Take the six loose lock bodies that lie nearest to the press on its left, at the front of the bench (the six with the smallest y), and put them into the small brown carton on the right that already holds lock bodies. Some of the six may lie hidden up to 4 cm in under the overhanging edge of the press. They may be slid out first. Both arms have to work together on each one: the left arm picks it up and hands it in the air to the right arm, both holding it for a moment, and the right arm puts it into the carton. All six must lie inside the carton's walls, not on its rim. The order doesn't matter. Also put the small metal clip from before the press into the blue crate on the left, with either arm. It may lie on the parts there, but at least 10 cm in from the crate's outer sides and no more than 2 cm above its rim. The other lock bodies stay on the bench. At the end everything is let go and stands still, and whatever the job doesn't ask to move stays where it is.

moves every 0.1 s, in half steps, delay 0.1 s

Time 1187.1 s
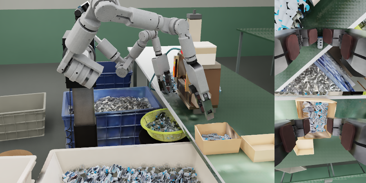C520 R587653578533593513485492598053e474528541 L558693760525597492445508417017e485647796

L498470498
L500470498
L500472500
L498480500
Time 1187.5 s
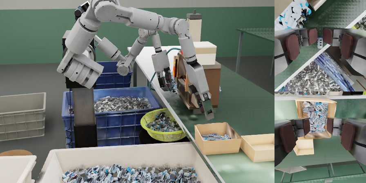C520 R587653578533593513485492598052e474528541 L558687760525597492445508417017e487644795

L500490500
Le500498512
Le500498512
hold
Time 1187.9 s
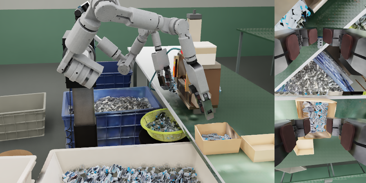C520 R587653578533593513485492598052e474528541 L557685759525597492445507417017e488642795

hold
hold
hold
hold
